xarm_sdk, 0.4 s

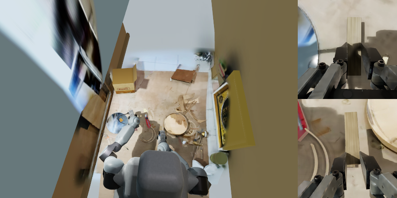R 353 -66 81, 57 2 -82, 4 -100 0, 19. L 526 247 36, 45 20 -87, 43 -90 1, 19. Camera 62 46 1572, 40 2 -92, 8 -100 1
right.set_servo_cartesian([352.7, -66.0, 81.0, 180.0, -34.5, 2.6])
right.set_gripper_position(160)
left.set_servo_cartesian([526.4, 246.6, 36.0, 179.5, -29.4, 25.5])
left.set_gripper_position(161)

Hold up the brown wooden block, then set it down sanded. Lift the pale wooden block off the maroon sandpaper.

right.set_servo_cartesian([352.9, -66.0, 81.4, 180.0, -34.6, 2.6])
right.set_gripper_position(0)
left.set_servo_cartesian([524.2, 245.7, 18.1, 179.9, -29.1, 24.9])
left.set_gripper_position(339)
